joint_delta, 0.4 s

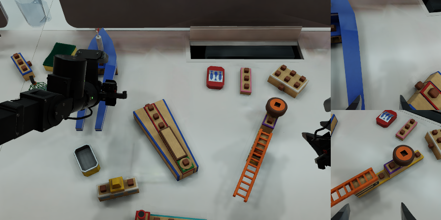R joints -21 67 54 -37 -38 -39, 324 -307 189, 65 40 -65, 53 -85 1, 50. L joints -16 102 67 -1 4 -8, 481 152 115, 71 -28 -64, -23 -96 17, 36. Camera -3 -8 719, 57 2 -82, 3 -100 0

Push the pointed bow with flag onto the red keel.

R500500500500500500501 L599566521618670621499
